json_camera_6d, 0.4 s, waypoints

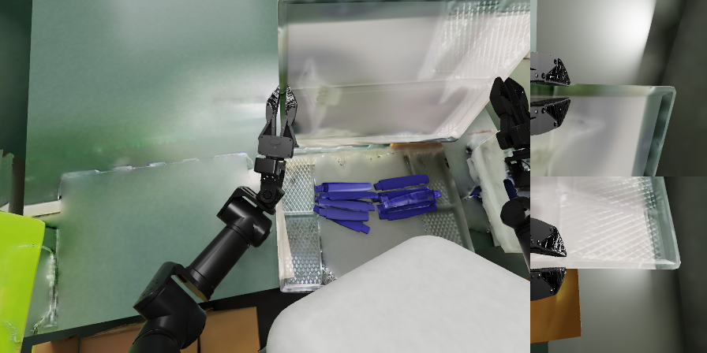R 572 -230 710, -26 -96 10, 96 -25 16, 12. L 44 -207 700, 12 -99 -2, 98 13 -17, 13. Camera 859, 0 -36 -93
{"right": {"position": [0.572, -0.230, 0.710], "rotation": [0.131, -0.138, -0.982, 0.956, -0.246, 0.162], "gripper": 0.012}, "left": {"position": [0.044, -0.207, 0.700], "rotation": [-0.168, 0.004, -0.986, 0.978, 0.126, -0.166], "gripper": 0.013}}

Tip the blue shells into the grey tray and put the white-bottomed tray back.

{"right": {"position": [0.551, -0.228, 0.710], "rotation": [0.133, -0.140, -0.981, 0.942, -0.290, 0.169], "gripper": 0.000}, "left": {"position": [0.067, -0.202, 0.695], "rotation": [-0.176, 0.007, -0.984, 0.969, 0.178, -0.172], "gripper": 0.000}}
